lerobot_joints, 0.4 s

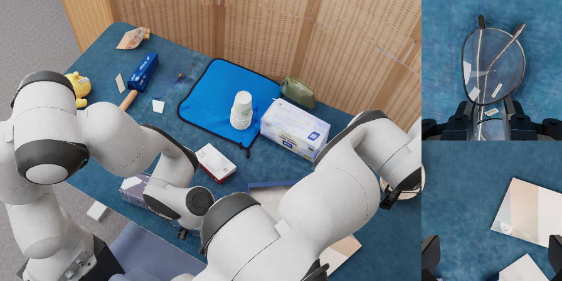R joints -7 0 -16 -119 -1 120 25, 505 -463 288, 0 -2 -100, -100 3 0, 85. L joints -33 8 -15 -156 36 154 -48, 243 -6 28, 9 23 -97, -97 -19 -14, 20. Camera -118 -309 1319, 43 26 -86, 52 -86 0
{"right_j1.pos": -7.0, "right_j2.pos": 0.3, "right_j3.pos": -15.8, "right_j4.pos": -119.2, "right_j5.pos": -1.2, "right_j6.pos": 119.6, "right_j7.pos": 25.0, "right_grip.pos": 100, "left_j1.pos": -33.1, "left_j2.pos": 8.4, "left_j3.pos": -15.2, "left_j4.pos": -156.5, "left_j5.pos": 35.7, "left_j6.pos": 153.9, "left_j7.pos": -48.4, "left_grip.pos": 23}

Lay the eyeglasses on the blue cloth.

{"right_j1.pos": -7.0, "right_j2.pos": 0.3, "right_j3.pos": -15.8, "right_j4.pos": -119.2, "right_j5.pos": -1.2, "right_j6.pos": 119.6, "right_j7.pos": 25.0, "right_grip.pos": 100, "left_j1.pos": -32.9, "left_j2.pos": 6.9, "left_j3.pos": -15.8, "left_j4.pos": -156.9, "left_j5.pos": 33.4, "left_j6.pos": 153.1, "left_j7.pos": -46.4, "left_grip.pos": 0}
